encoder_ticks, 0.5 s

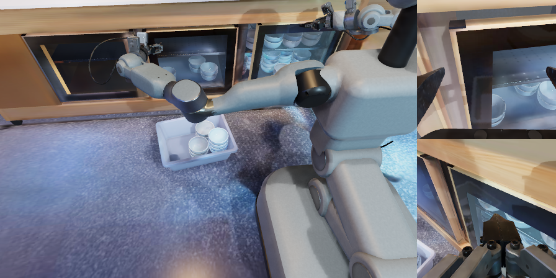R joints -132 -39 98 116 106 -12 19, 574 6 624, 68 61 -41, 67 -74 0, 0. L joints 44 -13 -19 -44 -66 2 51, 586 728 571, 96 -18 -21, -19 -98 0, 100. Camera -556 560 1198, 63 -6 -77, -10 -100 0
546,1608,3168,3364,3251,1909,2262,0,2550,1896,1837,1542,1291,2074,2633,100

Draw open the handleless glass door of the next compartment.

546,1608,3168,3364,3251,1909,2262,0,2459,1863,1868,1580,1349,2091,2649,101
